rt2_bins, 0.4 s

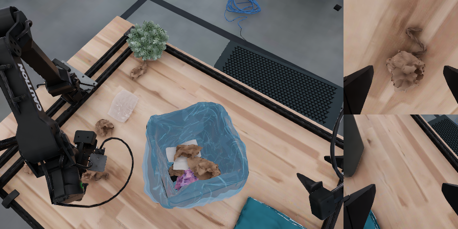R 153 -271 194, 31 60 -74, 89 -45 0, 79. L -159 217 60, 0 -1 -100, -86 -51 1, 79. Camera -110 -60 710, 33 25 -91, 57 -82 -1

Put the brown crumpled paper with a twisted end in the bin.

0 128 128 128 128 128 128 1 128 128 111 129 128 130 1
